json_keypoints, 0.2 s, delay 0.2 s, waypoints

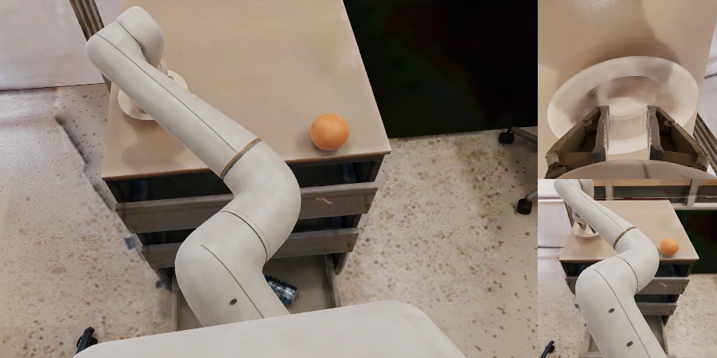R 852 151 30, 41 5 -91, 27 95 18, 40. Camera 135 -2 760, 53 -8 -84, -15 -99 0
{"arm": {"points": [802.2, 145.1, 139.5, 843.2, 122.9, 24.9, 859.8, 179.9, 35.7]}}

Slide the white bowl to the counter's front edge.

{"arm": {"points": [798.5, 133.5, 133.5, 839.7, 110.0, 19.3, 852.6, 168.0, 27.7]}}
